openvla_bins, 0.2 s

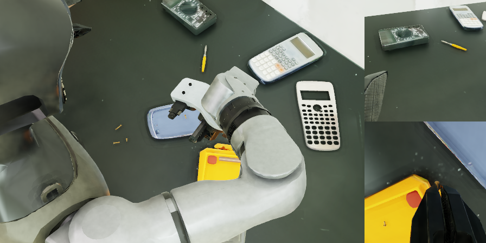R 49 26 727, -16 41 90, 56 -72 42, 1. L -191 -203 734, 91 -14 40, 35 78 -52, 82. Camera 695, 0 -48 -88

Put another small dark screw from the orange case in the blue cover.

124 120 133 128 144 153 0 128 128 128 128 128 128 255
